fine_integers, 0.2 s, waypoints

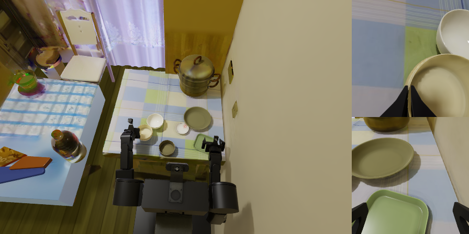R 442 -230 100, 92 0 -39, -1 -100 -1, 99. L 486 295 82, 70 -12 -71, 1 -99 17, 3. Camera -175 12 1317, 54 1 -84, 6 -100 3
44240,-23032,10035,-26130,252,-17339,9912,48626,29485,8232,27663,1073,11185,321

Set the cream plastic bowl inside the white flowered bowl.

44301,-22950,10235,-26130,252,-17339,9911,48686,29782,12301,26957,1238,12783,0
